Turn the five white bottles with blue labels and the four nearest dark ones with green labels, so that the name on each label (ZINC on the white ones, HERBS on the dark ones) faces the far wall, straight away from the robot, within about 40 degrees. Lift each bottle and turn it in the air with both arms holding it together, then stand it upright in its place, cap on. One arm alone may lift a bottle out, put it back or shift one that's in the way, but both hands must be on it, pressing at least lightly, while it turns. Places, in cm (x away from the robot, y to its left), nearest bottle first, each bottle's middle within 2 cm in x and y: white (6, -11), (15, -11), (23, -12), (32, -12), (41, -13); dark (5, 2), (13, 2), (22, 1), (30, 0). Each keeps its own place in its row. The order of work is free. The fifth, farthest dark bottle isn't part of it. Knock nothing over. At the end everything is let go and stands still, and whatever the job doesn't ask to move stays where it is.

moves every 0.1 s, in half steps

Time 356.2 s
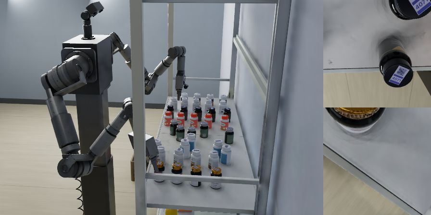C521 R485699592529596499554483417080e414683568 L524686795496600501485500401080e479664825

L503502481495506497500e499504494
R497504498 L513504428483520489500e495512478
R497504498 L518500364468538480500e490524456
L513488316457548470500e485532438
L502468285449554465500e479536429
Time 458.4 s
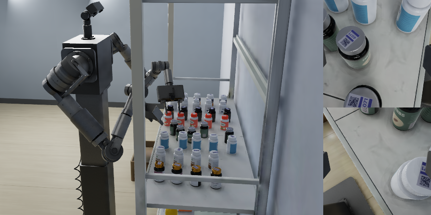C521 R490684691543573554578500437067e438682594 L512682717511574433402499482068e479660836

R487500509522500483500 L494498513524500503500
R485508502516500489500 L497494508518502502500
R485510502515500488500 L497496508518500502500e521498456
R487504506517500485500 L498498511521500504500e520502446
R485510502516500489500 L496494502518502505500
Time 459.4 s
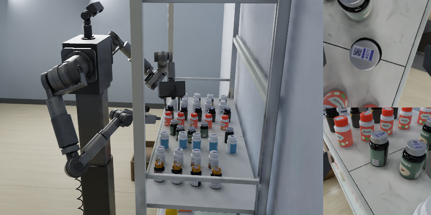C521 R486678694560529575578500437067e403689576 L511680724504596472402499482068e494649812

R496496495527502479500 L504474493533502504500e528462404
R495496497527500479500 L502476494533502504500e515472398
R496504495514500490500 L496486488517502504500
R498512496 L499492490
hold
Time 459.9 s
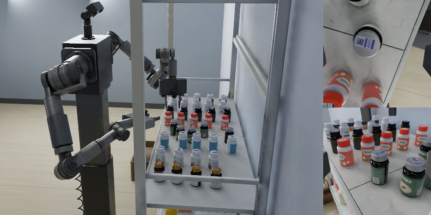C521 R486677694562511577578500437067e396687568 L512677723501599490402500483068e498644796

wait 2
L507530504506492502500e487524487
L513588513517478504500e459568464
L502602515520476506500e450578459
L490558505510490506500e470544476
L492514497
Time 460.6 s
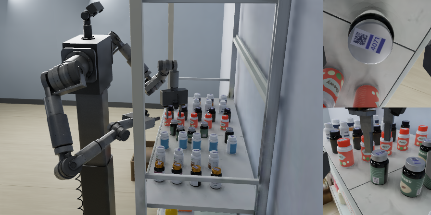C521 R486677694562512577578500437067e396687568 L513692726499600501404500470068e491654791

hold
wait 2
L502512501
L503524502
L501522503
L502522504e481524493
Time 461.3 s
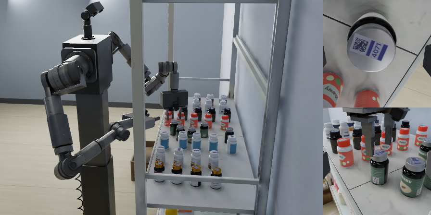C521 R486677694562511577578500437067e396687568 L514695726500600500404500471068e490656791

L503526502e477530492
L497522498
L499522502
L500526500
L499528502e482522495
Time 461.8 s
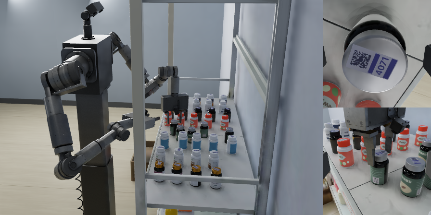C521 R486677694562511577578500437067e396687568 L514701726500600500404500471068e486660791

L499518502e482520491
L495516497
L498518499
L499518502
L499516502
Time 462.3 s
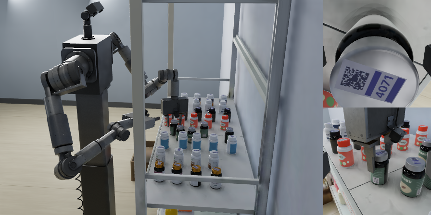C521 R486677694562511577578500437067e396687568 L514706726499600500404499471067e484663790

L500514500e485514493
L500508500500500500467e487512491
L497504498499500502467
L498500499500500500486
L500500500500500500487
L500500500500500500487
L500500500500500500487
L500488500
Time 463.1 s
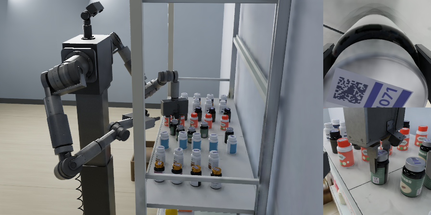C521 R486677694562511577578500437067e396687568 L514707726499600501404500471049e482665789

L500476500
L500482500
L501480498
L500476500
L501482498
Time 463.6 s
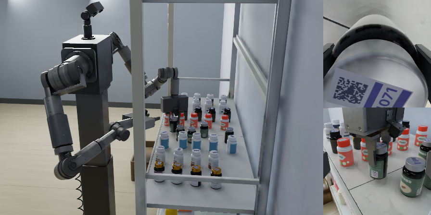C521 R486677694562512577578500437067e396687568 L514702727499600501404499471049e483663788

L501492498
hold
hold
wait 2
L495470490e506490483
L479406473499498502490e518464450
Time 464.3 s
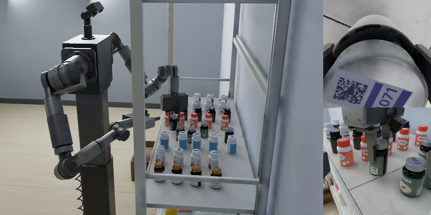C521 R486677694562511577578500437067e396687568 L513697726498600502405499470049e484661786

L468358461e525444423
L475380468498502496490e519450434
L490440479e509474468
L498486492
hold
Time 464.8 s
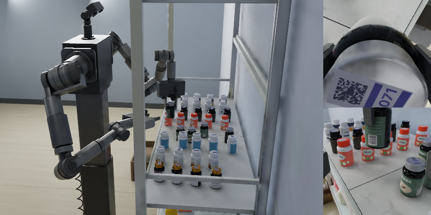C521 R486677694562512577578500437067e397688570 L509678721500600501405500470049e488654775

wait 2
R515504510e512504510
R549516538501502498500e541516543
R584524577503502499500e572524584
R597522612e593524614
R591514629e597514623
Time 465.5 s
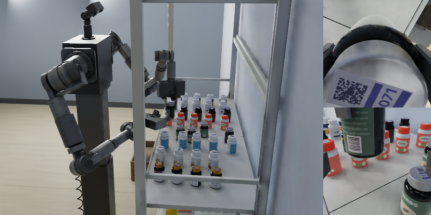C521 R503684710564512576577501436067e409691584 L509678721500600501405500470049e488654775

R569506622501498498500e584502610
R541500585498496499500e555496573
R515496540e525498532
R502494511
hold
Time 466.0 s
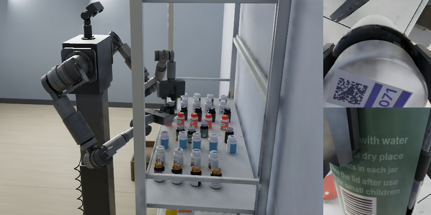C521 R510684724562512577578500437067e420691598 L509678721500600501405500470049e488654775

hold
hold
R500500500500500500478
R500500500500500500478
R500500500500500500492
hold
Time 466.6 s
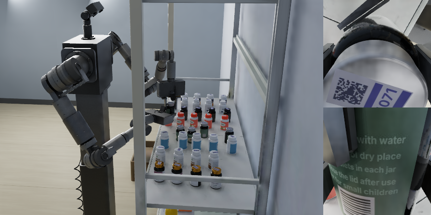C521 R510684724562512577578500437049e420691598 L509678721500600501405500470049e488654775

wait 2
R500500500500500500507 L500500500500540500490
L501500498500582500490
L503500502501592498490e545452552
L504498505501590498490e543450549
L508498510502592497490
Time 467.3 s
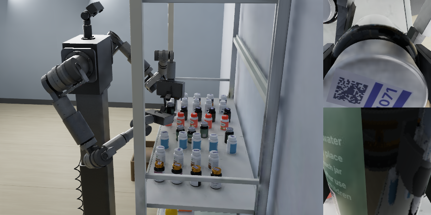C521 R511684724563512577578500437049e420691598 L508678720499600500410499543049e495646784

L506498506501590498490
L504498505501590498490
L504498505501588498490e504492505
L503500502501590498490e498500499
L498500499500590500490
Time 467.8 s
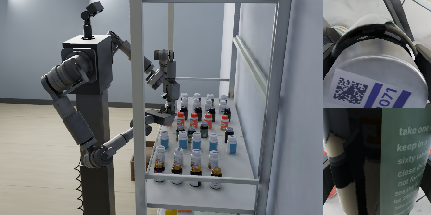C521 R511685724563512577578500437049e420691598 L509678721500600500475500597049e498641788

L500500500500590500490
L503500502500592500490e500498500
L505498503501550498490e494510491
L498500499500510500490
R500500500500500500520
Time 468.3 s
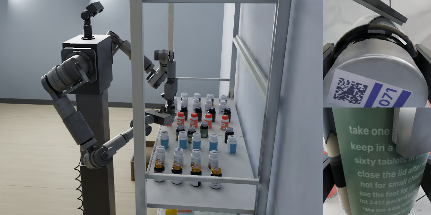C521 R511685724563512577578500437056e420691598 L509678721500600500523500597049e499640788

R500500500500500500520
R500500500502500501506
hold
hold
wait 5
R494500484e486502489
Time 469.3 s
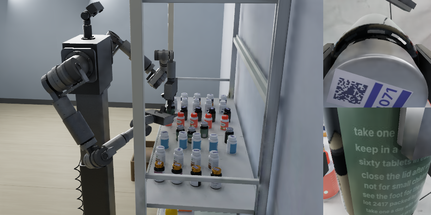C521 R510684724562511578578500437069e418691596 L509678721500600500524500597049e499640788

R473498442502504501500e453506458
R446498399502508501500e415508422
R421498374500508500500e389500398
R408494373499506502500e382488394
R413492395497504501500e397478408
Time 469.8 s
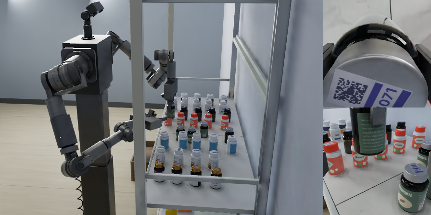C521 R493680699566510575575501434069e399691579 L509678721500600500524500597049e499640788

R441496436e432482443
R472502473e470490476
R493502493
hold
hold
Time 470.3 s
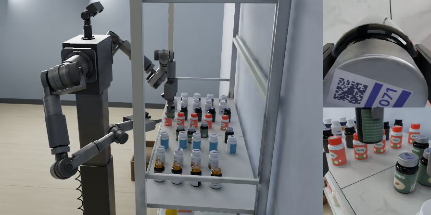C521 R488680693566511574575500433069e391689572 L509678721500600500524500597049e498642788

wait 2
L498512496e493514493
L493544486e472548480
L479578473e448584467
L462600466e424604459
L451600469e414602460
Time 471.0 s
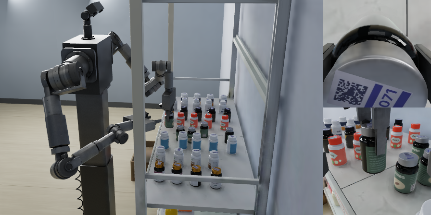C521 R488680693566511574575500433069e391689572 L505693716502600500524499597049e488656782

L450586475e417588463
L462556485e441556477
L478524493e473524490
L494506498
hold
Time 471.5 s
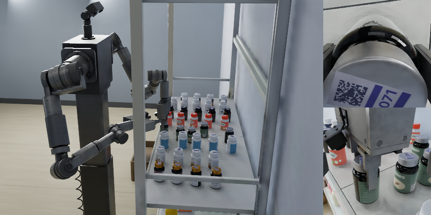C521 R488680693566511574574500433069e391689572 L499703713500600500524500597049e477667777

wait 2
L500512500
L500524500
L499522502
L499512502502500501518
L500504500500500500518
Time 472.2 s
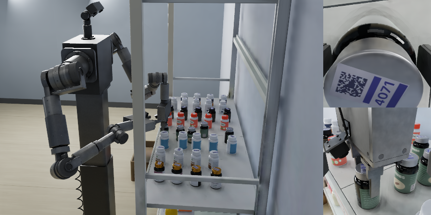C521 R488680693566511574574500433069e391689572 L500707713500600500524500597062e476668778

L500500500500500500507
hold
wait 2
L500488500
L500476500
L501474498
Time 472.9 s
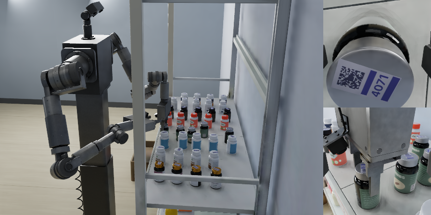C521 R488680693566511574574500433069e391689572 L499704714499600501524499597066e477667777

L504472498
L503470499
L501472498
L501474498
L501472498
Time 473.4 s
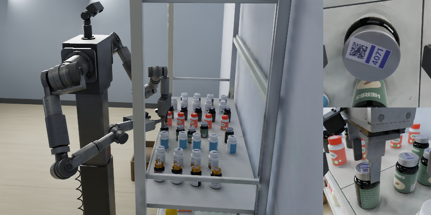C521 R488680693566511574574500433069e391689572 L500697714499600501524499597066e479664775

L501472498
L501484498e516484505
L501496498e513490509
L505500503
hold
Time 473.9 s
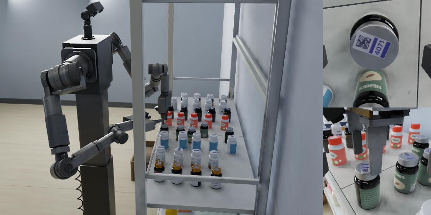C521 R488680693566511574574500433069e391689572 L500694713499600500524500597066e481661775

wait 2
L512500493500496500500e505494496
L543500480500488500500e516474489
L576500470500480500500e531454482
L594496468501476498500e536442478
L588494473501476498500e531442477
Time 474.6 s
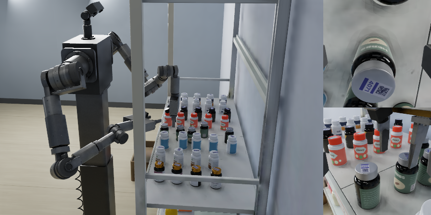C521 R488680693566511574574500433069e391689572 L516695707500600500509500600066e486654772

L561494482500484500500e522458483
L525494495500494500500e509482494
L504496498
hold
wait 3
L503512502
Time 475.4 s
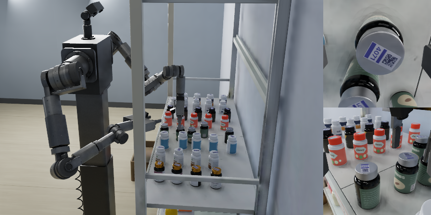C521 R488680693566511574574500433069e391689572 L521695705500600500504500600066e489649770

L508524505
L508528505
L506520506
L502520504e504500512
L499524502e504502512
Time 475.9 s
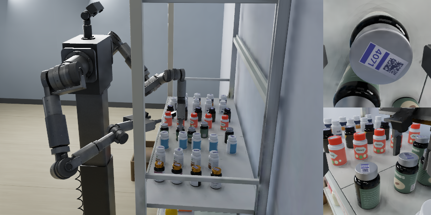C521 R488680693566511574574500433069e391689572 L522700706500600500505500600066e489651772

L501526503
L500518500
L499516502
L501516503
L499518502
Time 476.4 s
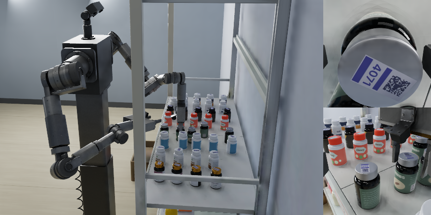C521 R488680693566511574574500433069e391689572 L522705706500600500504500600066e488652773

L500518500
L500516500
L499508502500500500469
L499502502500500500469
L500502500500500500487
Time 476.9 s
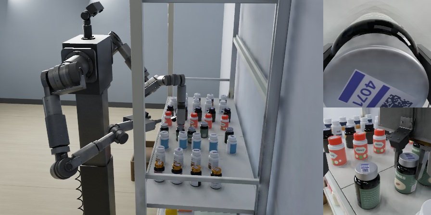C521 R488680693566511574574500433069e391689572 L522707706499600500504500600048e488653774

L500502500500500500487
L500500500500500500487
L500488500
L500476500
L500482500
L501482498
L501474498
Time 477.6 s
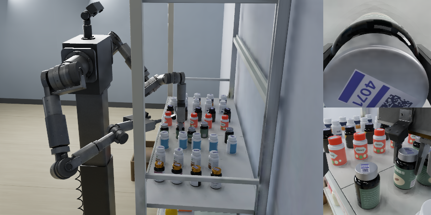C521 R488680693566511574574500433069e391689572 L522704707499600501504499600048e488652774

L501480498
L501492498
hold
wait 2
L499470502e507488497
L496404510e520464491
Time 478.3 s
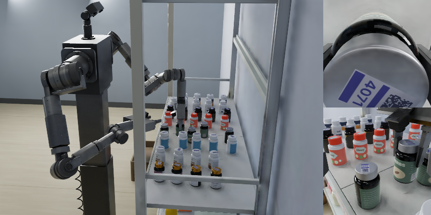C521 R488680693566511574574500433069e391689572 L522697708499600501504499600048e490649773

L495356516e527444487
L497378512e522450488
L501444503e510476495
L501488498
hold
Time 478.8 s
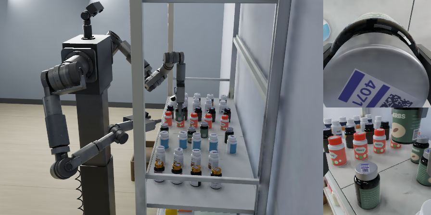C521 R488680693566511574574500433069e392689573 L521678710500600500504500600048e493642771

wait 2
R519506507498502499500e509506515
R563514524500506500500e541516543
R611516549502506501500e581520573
R637510571501506498500e611516594
R634502583e616506600
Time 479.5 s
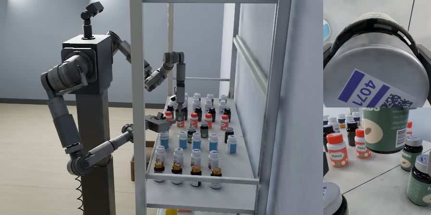C521 R511685702570512570571500429069e406692586 L521678710500600500504500600048e493642771

R609494582500502500500e601496588
R568492560e567492562
R527488529e528496527
R505496508
hold
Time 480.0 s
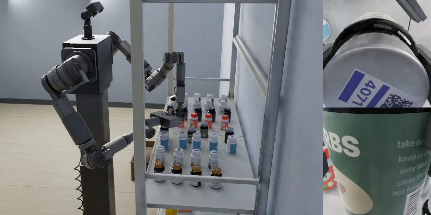C521 R523684713570511570571500429069e419691598 L521678710500600500504500600048e493642771

hold
hold
R500500500500500500476
R500500500500500500476
R501500498500500500491
hold
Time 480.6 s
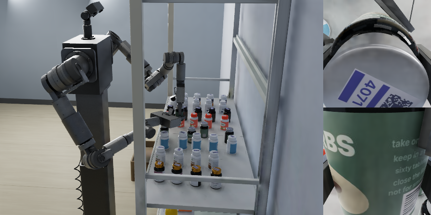C521 R523684712570511570570500429048e419691598 L521678710500600501504499600048e493642771

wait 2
R500500500500500500507 L500500500500452500490
L500500500500406500490
L498500496499394502490e491508487
L496500495499394502490e495502492
L502500501500394500490
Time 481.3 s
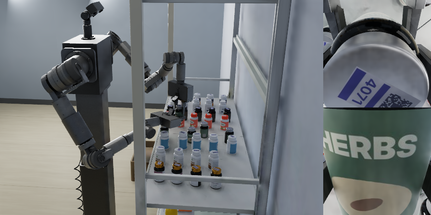C521 R523684712571512570570500429049e419691598 L521678710499600500433499575048e491644768

L499500497500396500490
L496502495499394502490e485510483
L494502494499396502490e490506489
L500500500500394500490
L497500498500394500490
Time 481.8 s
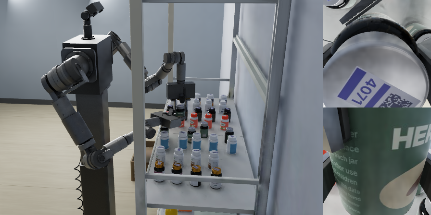C521 R523684712571512570570501429049e419691597 L521678710500600501404500472048e486647762

L495500497499392502490e500500500
L498500499500394500490e506498506
L502500501501396498490
L500500500500396500490
L498500499499394502490e504498505
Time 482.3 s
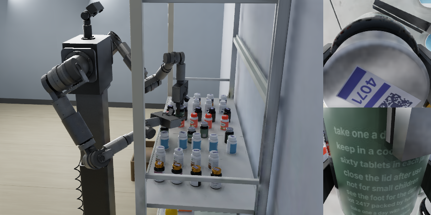C521 R523684712571512570570501429049e419691597 L521678709499600500475500403048e485648761

L500500500500394500490e507496507
L503500502501440498490
L500500500500490500490
R500500500500500500520 L499500502
R500500500500500500520 L501500503
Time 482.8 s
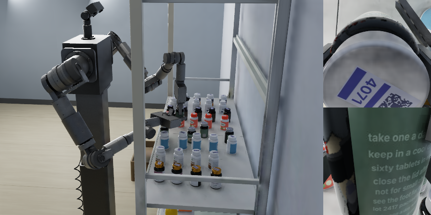C521 R523684712571512570570501429065e418691597 L521678709499600500510500401048e486648762

R500500500500500500506
hold
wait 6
R488498485500502500500e482504491
R463496446502506501500e445510467
R433494405502508501500e401510439
